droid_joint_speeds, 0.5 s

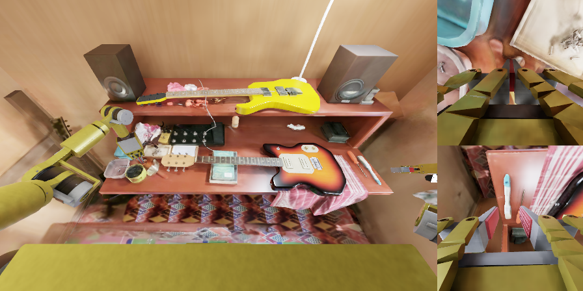R joints -73 47 -55 73 43 -89 -36, 447 -875 133, 50 0 -87, 1 100 0, 37. L joints -135 -77 126 -55 -34 90 -46, 583 462 23, 0 0 -100, 44 -90 0, 0. Torso joints 358. Base. Head 0 49. Camera 62 0 752, 66 0 -75, 0 -100 0

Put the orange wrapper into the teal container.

[0.00, 0.00, 0.00, 0.00, 0.00, 0.00, 0.00, 0.54, -0.01, -0.01, 0.00, -0.02, 0.00, 0.03, -0.01, 0.52, 0.000, 0.000, 0.000, 0.000, 0.00, 0.00]
